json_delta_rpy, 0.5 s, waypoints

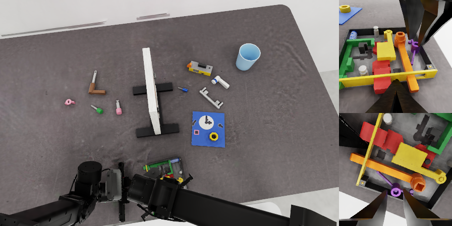R 145 3 36, 1 -1 -100, 49 -87 1, 19. L 179 75 10, -5 -92 -40, -100 4 3, 0. Camera 149 -6 747, 35 -4 -94, -14 -99 -1

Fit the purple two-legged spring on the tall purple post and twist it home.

{"right": {"position": {"x": -2.4, "y": 1.3, "z": 0.4}, "rotation": {"roll": 0.3, "pitch": 0.9, "yaw": 0.7}}, "left": {"position": {"x": 0.1, "y": -0.3, "z": 1.7}, "rotation": {"roll": -0.8, "pitch": -0.6, "yaw": -0.3}}}
